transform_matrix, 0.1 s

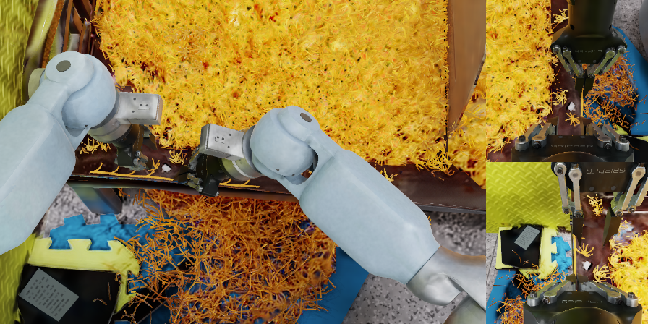R 490 108 10, 15 56 -82, 97 -26 0, 4. L 522 141 48, -4 -22 -98, -97 26 -2, 32. Camera 114 58 1286, 29 -5 -96, -17 -99 0
right matrix: 0.211 0.966 0.148 0.490 0.789 -0.258 0.558 0.108 0.577 -0.001 -0.817 0.010; gripper: 0.004
left matrix: -0.254 -0.967 -0.038 0.522 -0.942 0.256 -0.217 0.141 0.219 -0.019 -0.975 0.048; gripper: 0.032

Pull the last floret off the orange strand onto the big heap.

right matrix: 0.211 0.966 0.148 0.490 0.789 -0.258 0.558 0.107 0.577 -0.001 -0.817 0.010; gripper: 0.000
left matrix: -0.250 -0.967 -0.052 0.516 -0.944 0.255 -0.208 0.146 0.215 -0.003 -0.977 0.025; gripper: 0.033
